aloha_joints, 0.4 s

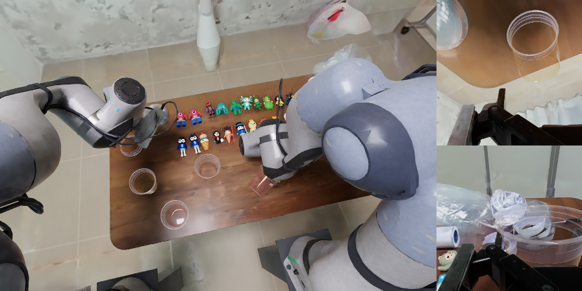R joints 6 23 5 -143 -78 98 -13, 385 -482 107, 0 -98 -20, -100 0 -1, 81. L joints -13 9 1 -133 46 142 -109, 546 258 138, 24 40 -88, -87 50 0, 88. Camera 119 -12 852, 39 -8 -92, -21 -98 0
[-0.234, 0.157, 0.023, -2.317, 0.804, 2.472, -1.902, 1.00, 0.096, 0.405, 0.084, -2.499, -1.359, 1.707, -0.224, 0.93]

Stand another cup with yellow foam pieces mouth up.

[-0.234, 0.147, 0.024, -2.324, 0.803, 2.472, -1.900, 1.00, 0.081, 0.481, 0.050, -2.472, -1.410, 1.740, -0.118, 0.94]
